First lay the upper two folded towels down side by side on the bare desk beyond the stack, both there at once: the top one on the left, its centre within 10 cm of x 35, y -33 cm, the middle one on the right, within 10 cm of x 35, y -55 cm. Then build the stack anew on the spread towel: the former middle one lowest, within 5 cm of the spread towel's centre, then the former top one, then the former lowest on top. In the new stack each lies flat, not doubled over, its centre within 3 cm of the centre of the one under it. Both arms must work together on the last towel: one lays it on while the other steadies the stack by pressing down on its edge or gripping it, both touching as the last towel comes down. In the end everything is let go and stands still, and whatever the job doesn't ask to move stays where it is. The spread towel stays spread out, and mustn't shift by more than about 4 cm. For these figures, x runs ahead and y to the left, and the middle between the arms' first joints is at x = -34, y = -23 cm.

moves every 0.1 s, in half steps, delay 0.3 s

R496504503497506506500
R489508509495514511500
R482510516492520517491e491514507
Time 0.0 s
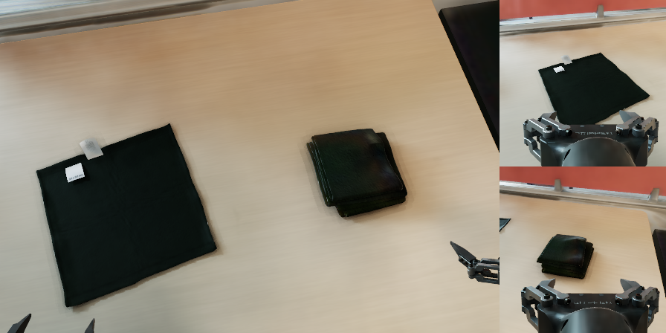C565 R593708321466557575591500542103e610670176 L424711289508560579600499491102e449660143

R476512519491524521490e491516509
R474516517489524523487
R472514517489526525492
R474518515489526521490e542488515
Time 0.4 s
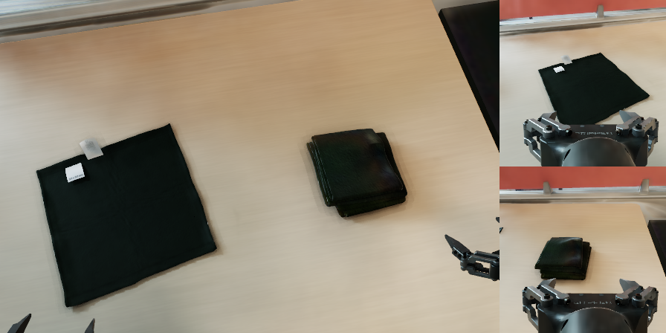C565 R591710324470558576595510530098e609672177 L424711289508560579600499491102e449660143

R470520513487524521493e530498518
R470520513487524523489
R472516519489524523492
R474514519491526523489e477538523
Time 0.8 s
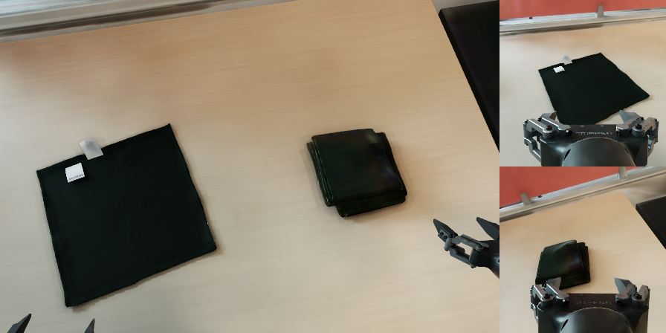C565 R587714327475559577596528509085e612673180 L424711289508560579600499491102e449660143

R474514519489526523493e473540525
R474516519489526523490
R473512521491526523493
R473516521491528525490e464538530
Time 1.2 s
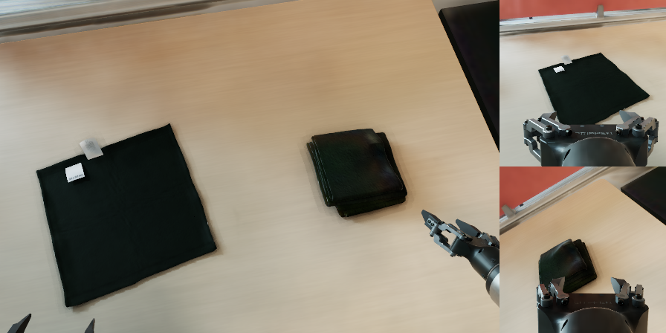C565 R582718330480562576590543488074e609679184 L424711289508560579600499491102e449660143

R473516521489528525493e482530532
R474518519487524523490
R473514521491526523493
R475514521491528523489e476528533
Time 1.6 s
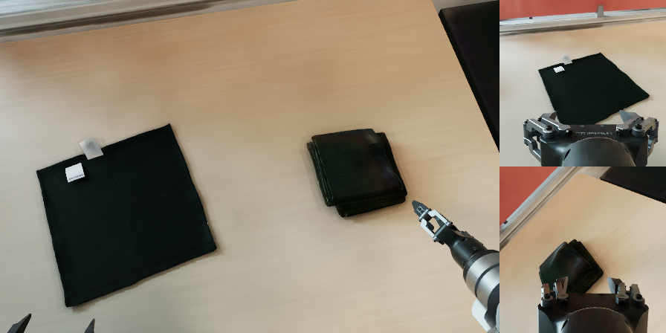C565 R578721334485565575577555467063e600687189 L424711289508560579600499491102e449660143

R474516519489528525492e493524537
R475516521489524523489
R473516521489526523493
R473516521489528523490e481524540
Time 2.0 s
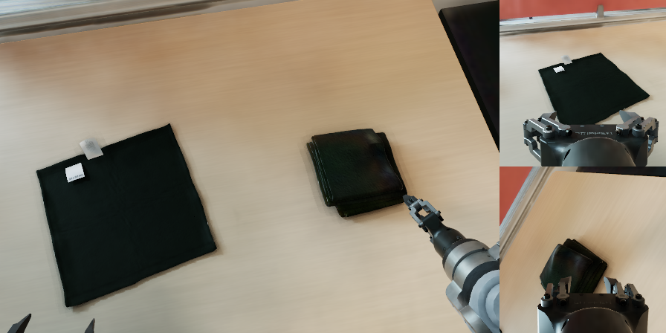C565 R574724337489569572559563449052e593694196 L424711289508560579600499491102e449660143

R471514523489526525493e499520542
R470522529490522519493
R465524536494518515500
R462524534494514513500e502516547
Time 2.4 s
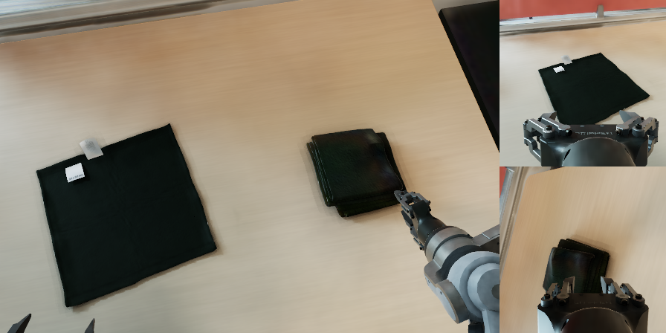C565 R569728341491573568536566434041e588699203 L424711289508560579600499491102e449660143

R475516521495510509500e536508539
R484512518497506506500
R484512518498506504500
R484510516498506504500e530502532
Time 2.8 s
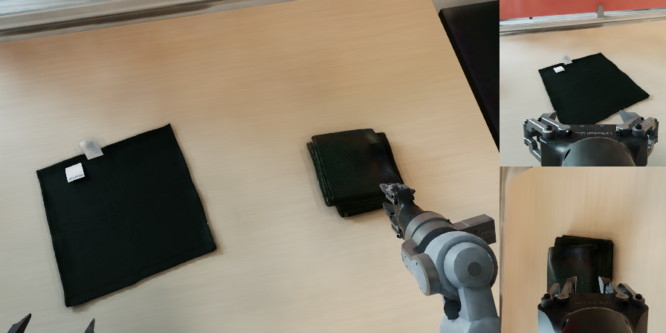C565 R563732347491575565520566427036e586702212 L424711289508560579600499491102e449660143

R484508514497504506500e551498532
R493508511
R493506509500502502500
R493504509e536496522
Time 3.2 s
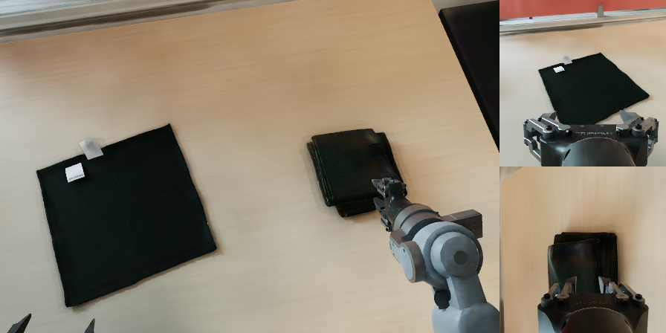C565 R560734350491576564514565425036e590703217 L424711289508560579600499491102e449660143

R491504511500504502500e547494530
R495504511498502500500
R493504505
Re509498505
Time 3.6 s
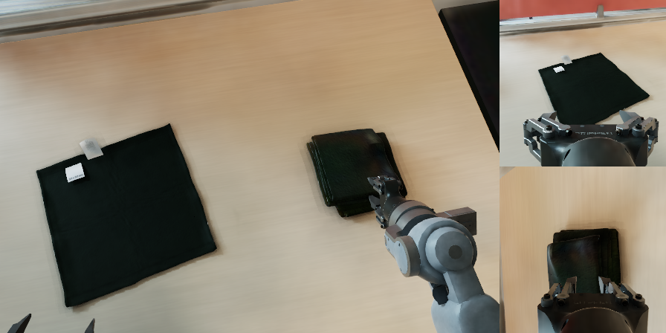C565 R558735351491576564512565425036e596703221 L424711289508560579600499491102e449660143

Re510498501
hold
hold
hold
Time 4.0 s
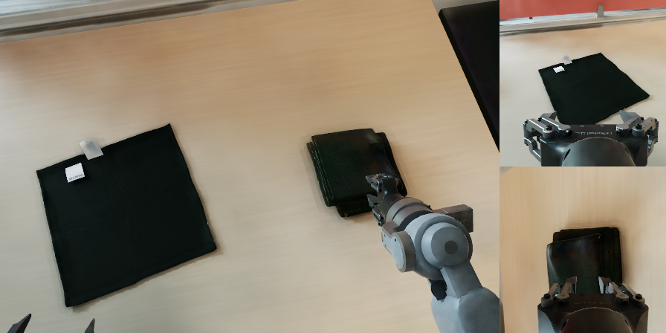C565 R557736352491577563511564424036e599702224 L424711289508560579600499491102e449660143

R498510498
R499520494500498500500
R499528492e525490493
R501528494e528490499
R502524496
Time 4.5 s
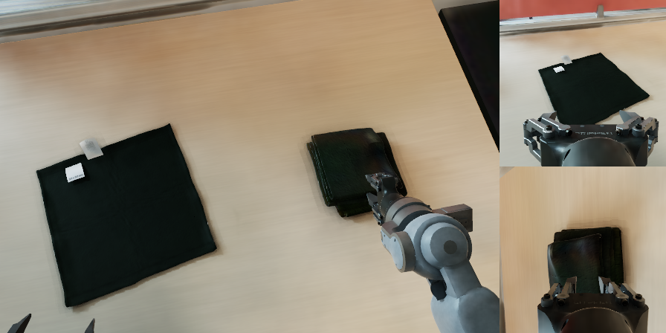C565 R557736353491576564511565424036e600702224 L424711289508560579600499491102e449660143

R500522496
R500524500500500500486
R500524504500500500486e513496508
R498522500498500500468e517496510
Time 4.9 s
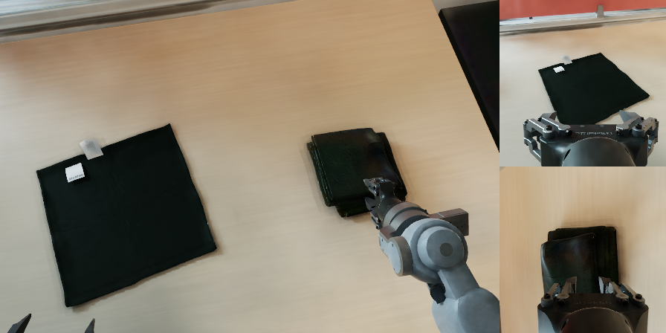C565 R557740352491576564512565425036e603701224 L424711289508560579600499491102e449660143

R500518498496500500475
R500514496496500500483
R500512496498500500486
R500490496500500500487
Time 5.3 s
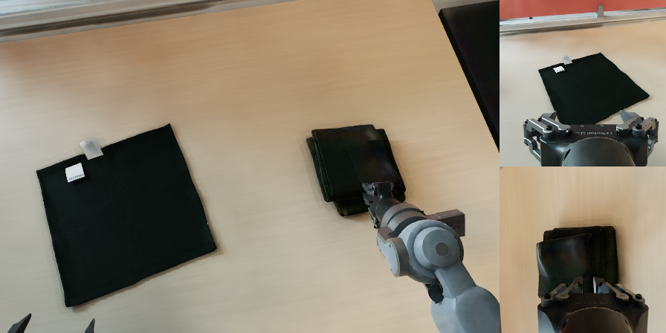C565 R557743354491576565511566425016e605700225 L424711289508560579600499491102e449660143

R500468496502500500487
R500436504508500501490
R500412514514500502490
R497402528516500502490
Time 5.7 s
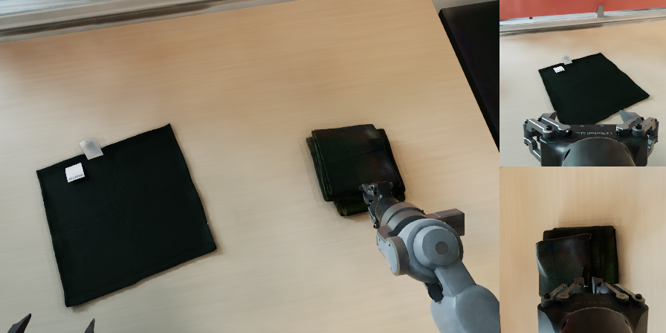C565 R557742354490576565511565425013e605700226 L424711289508560579600499491102e449660143

R495398542516500502490
R494404554516500502490
R493408562516500502490
R495446538510500501490
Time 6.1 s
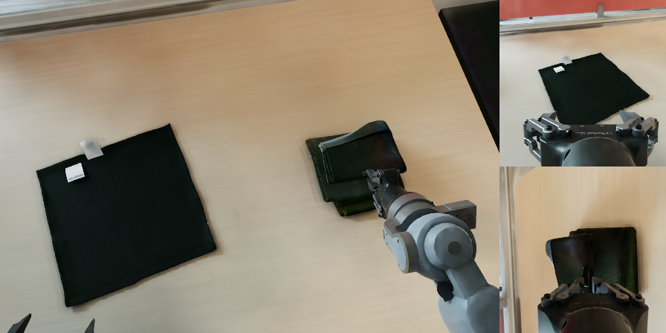C565 R556726357489570570511571430013e606700228 L424711289508560579600499491102e449660143

R498478514
hold
hold
hold
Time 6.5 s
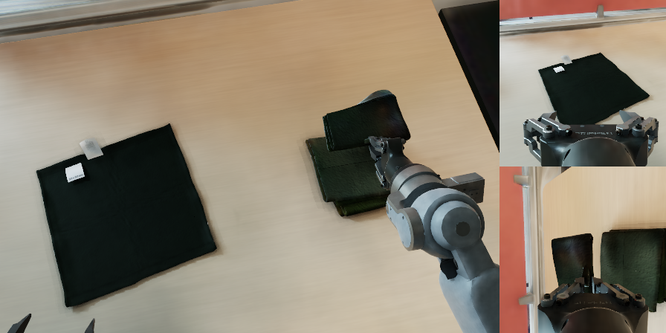C565 R555712366489564576510577436013e605702237 L424711289508560579600499491102e449660143

hold
hold
hold
hold
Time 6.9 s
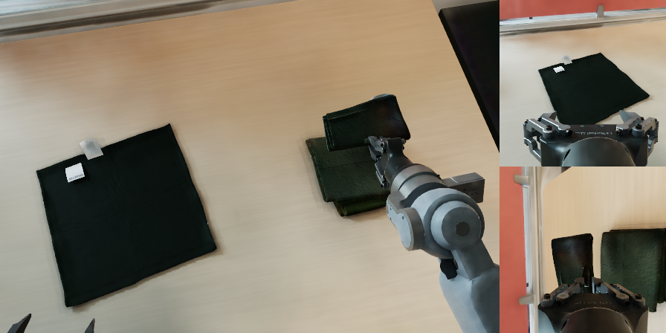C565 R555712366489564576510577436013e605702237 L424711289508560579600499491102e449660143

R483504524
R464508548500498500490
R467506540
R469506541500496500490
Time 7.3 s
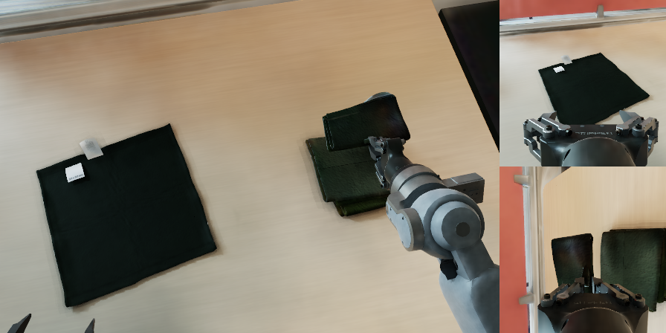C565 R555713366489564576510577437013e604702238 L424711289508560579600499491102e449660143

R462508550e487498557
R452510561500496500490e484496569
R471506539
R473508537
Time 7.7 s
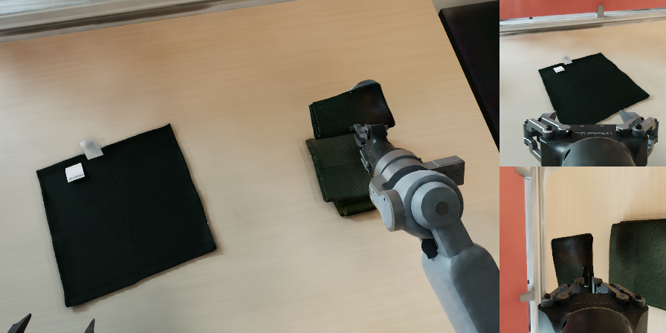C565 R548714374487564576511577437013e600703246 L424711289508560579600499491102e449660143

R462510548500496500490
R450510561e478490564
R473506539e498488548
R473506539498498500490
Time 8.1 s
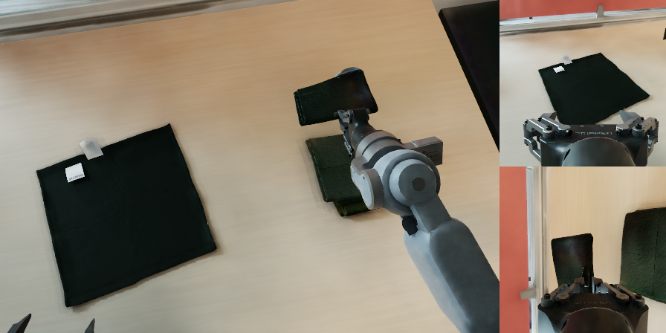C565 R541715383486564575513577437013e597702255 L424711289508560579600499491102e449660143

R468510551
R454508561500496500490
R471506537e497484542
R473508537e501482544
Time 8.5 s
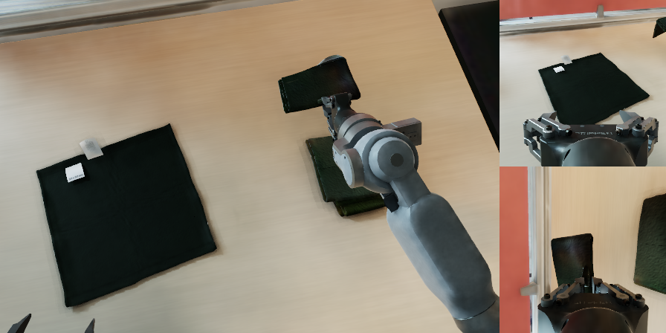C565 R534717392484564575513577437013e594700265 L424711289508560579600499491102e449660143

R468510551500498498490
R455510559
R471506537
R471506537500496500490e495478542
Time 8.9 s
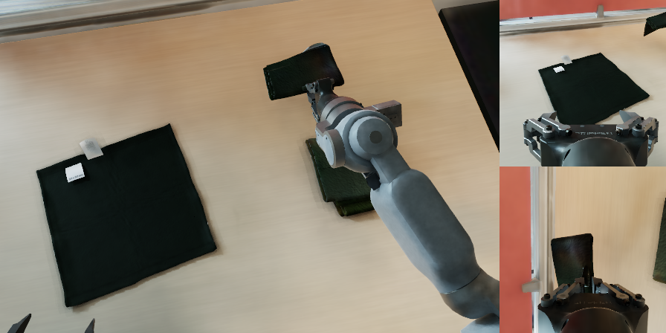C565 R527718401483564575515577437013e590698273 L424711289508560579600499491102e449660143

R464510550e490470553
R464510562500498498490
R477508538
R474514535498498498490
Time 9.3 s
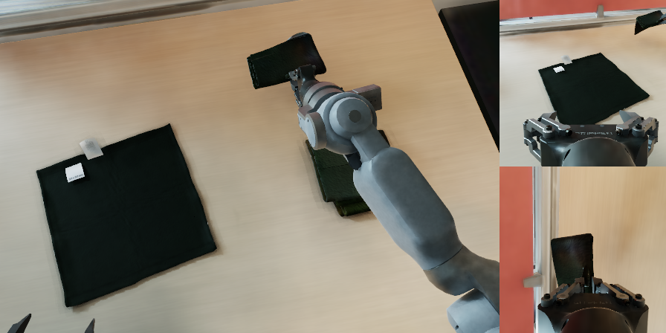C565 R519720409480564574516577438013e585695281 L424711289508560579600499491102e449660143

R464522546500496498490e479468544
R465518542e485468544
R495534511
R506552485
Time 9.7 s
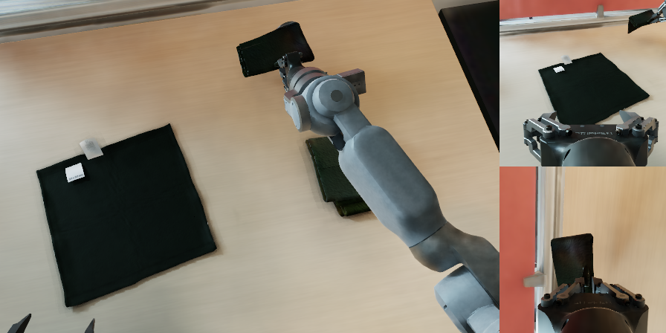C565 R513722418479564574517577438013e581691289 L424711289508560579600499491102e449660143

R511556457496500500490
R521546442492500499490e542516471
R523530440492500497490e547512475
R521528440495500495490
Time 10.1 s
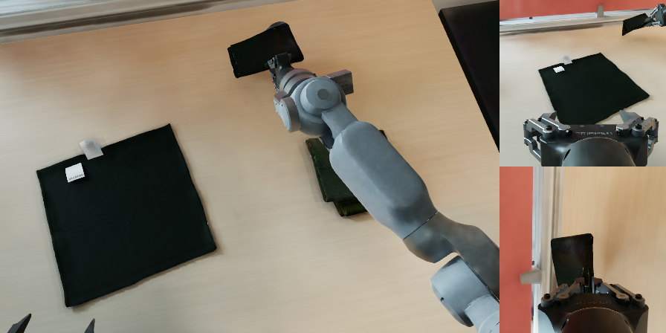C565 R510729419479564574518577439012e580689291 L424711289508560579600499491102e449660143

R515538443490500497490
R514548447488500497490
R514544465488500497490
R511546473486500496490e512494503
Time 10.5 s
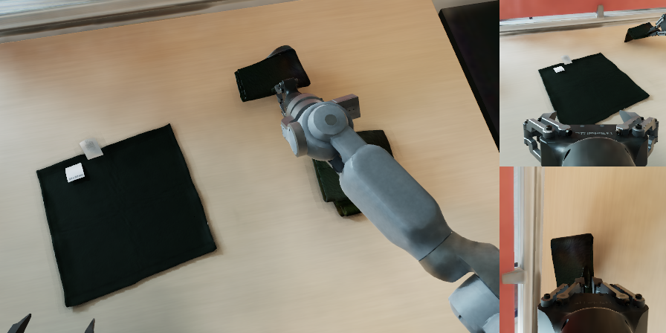C565 R513736408480568571519573435012e587692285 L424711289508560579600499491102e449660143

R510542483488500497490e509492511
R513538492491502495490
R508522497495502495490
R504508500
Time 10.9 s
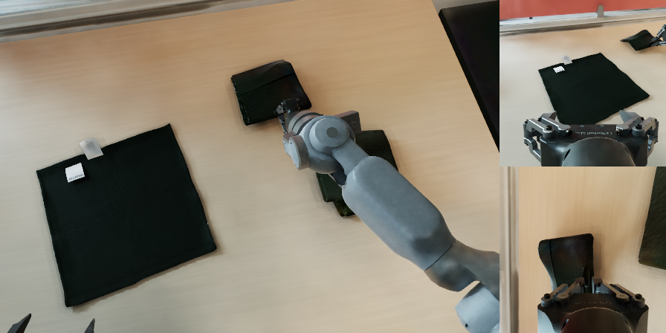C565 R515745400480574564520567429012e589693283 L424711289508560579600499491102e449660143

R502494500500500500514
R502490498500500500512
R504484498500500500522
R506482497498502500515
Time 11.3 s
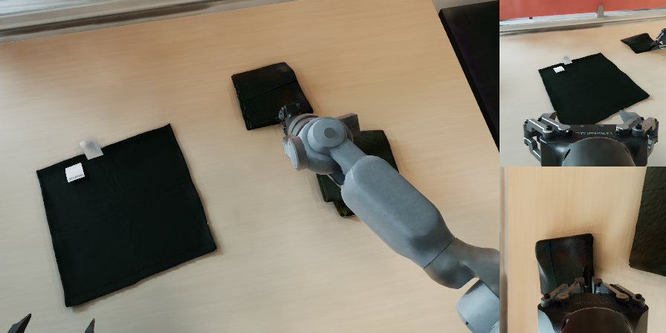C565 R516748399482576562522565427013e589692284 L424711289508560579600499491102e449660143

R509460491500502500510
R510436487e527488507
R507452493e521490509
R502480500
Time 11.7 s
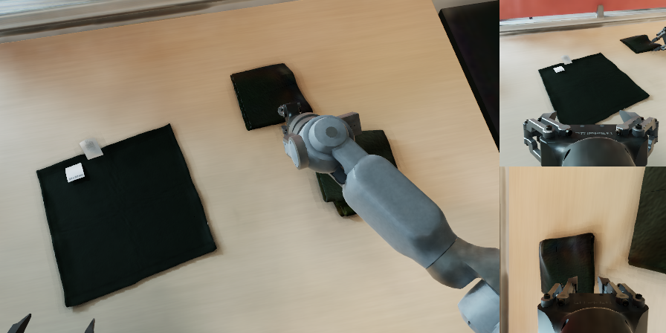C565 R516745398482577561521564426034e590692284 L424711289508560579600499491102e449660143

hold
hold
R504502500
hold
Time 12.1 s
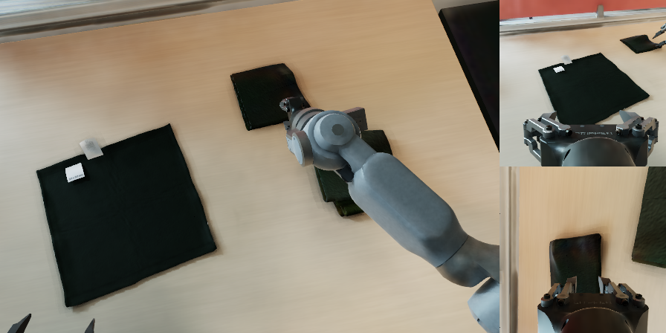C565 R517738396482576562521565427035e594691285 L424711289508560579600499491102e449660143

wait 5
R516486482
R533470464
R542468451500502500500
R543472445e536516450
R541478444500502500500e529520443
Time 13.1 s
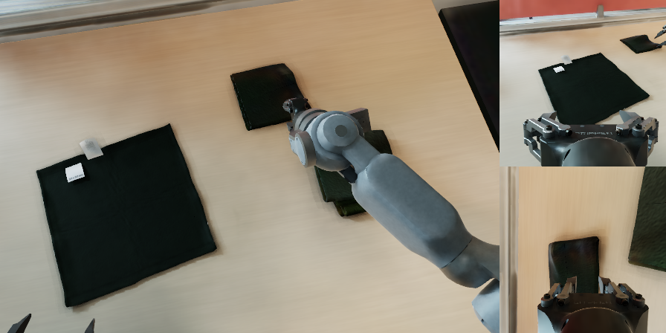C565 R519737394483577562521564426035e596691283 L424711289508560579600499491102e449660143

R541486443
R545492443502504502500
R547496441e534514434
R545498441e527516429
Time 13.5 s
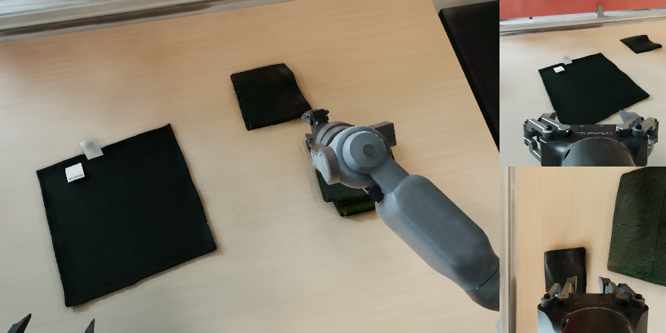C565 R528732384484577562520564426035e604693275 L424711289508560579600499491102e449660143

R545498441500502500500
R549500441
R547500441500502500500
R549500441500504500500e524504420
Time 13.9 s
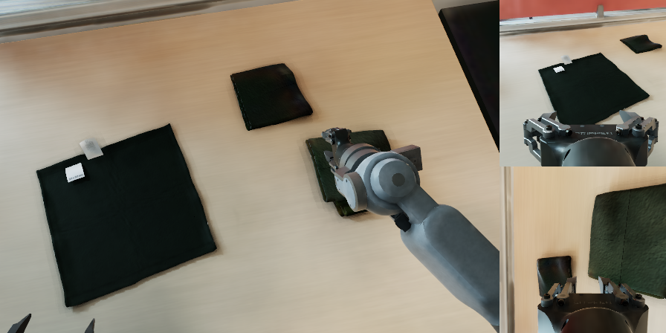C565 R538731373485576563518564426035e611695263 L424711289508560579600499491102e449660143

R547498441e516506415
R543506441500502502500
R542510451500502502500
R537514458
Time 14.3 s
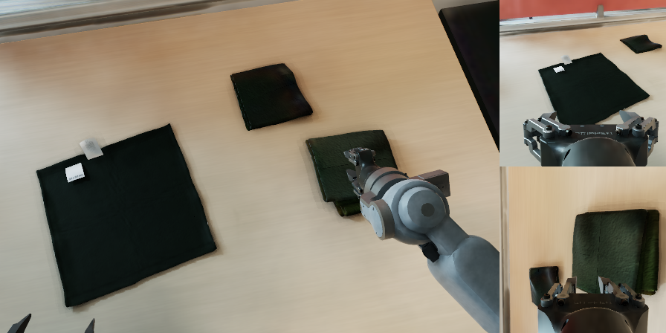C565 R548731362487577563517564425035e619694250 L424711289508560579600499491102e449660143

R530510467500502500500e503498444
R517506480e489506460
R503514490
R502518500
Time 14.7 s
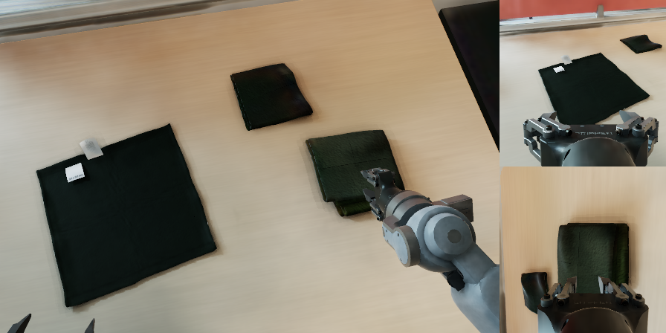C565 R556733353487577563516564425035e623692238 L424711289508560579600499491102e449660143

R502524500
R502520498
R500518498e483510488
R500516498500502500500e483510488
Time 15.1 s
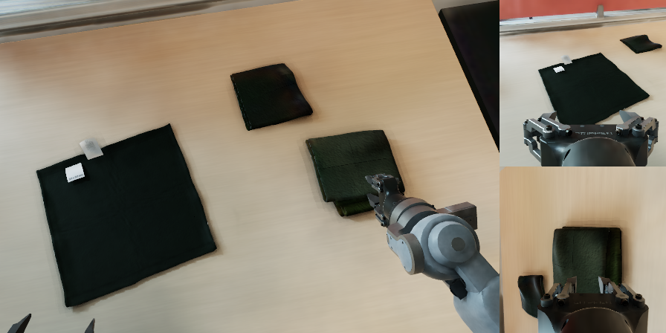C565 R557736352488576563515565425035e622693233 L424711289508560579600499491102e449660143

R500516500
R500514500
R500514498
R498508498
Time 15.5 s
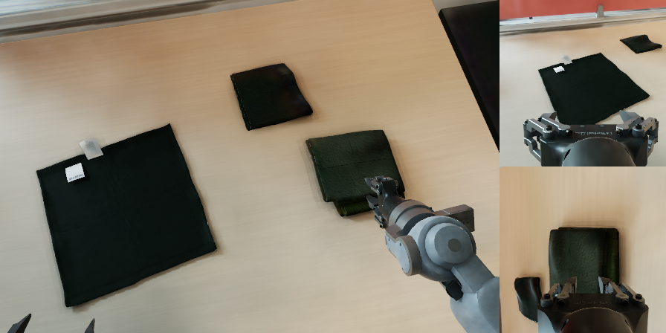C565 R558739352488576564515565425035e620694232 L424711289508560579600499491102e449660143

R498506496
R496502498
hold
hold
